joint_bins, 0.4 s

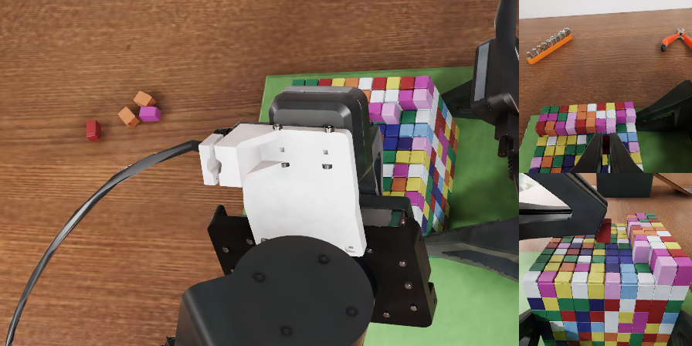R joints 15 135 48 58 -74 -28, 326 10 28, -2 99 -14, 100 2 0, 81. L joints -54 101 28 43 -50 -22, 314 38 88, 94 0 -34, -2 -100 -4, 6. Camera 25 -203 698, 37 41 -83, 18 -91 -37

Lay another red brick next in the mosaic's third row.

128 128 128 128 128 128 211 128 131 130 130 128 127 9
